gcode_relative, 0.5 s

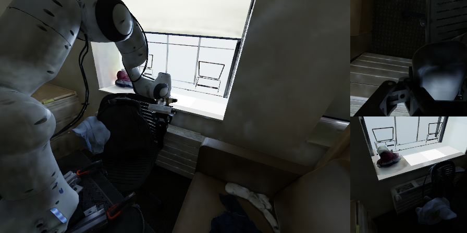R 618 123 -25, -3 -1 -100, -42 91 0, 51. Camera 26 -420 498, 70 52 -48, 63 -78 7

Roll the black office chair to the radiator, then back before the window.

G91 G1 X-19.5 Y52.6 Z-3.1 A0.0 B0.0 C-1.7 S9.6
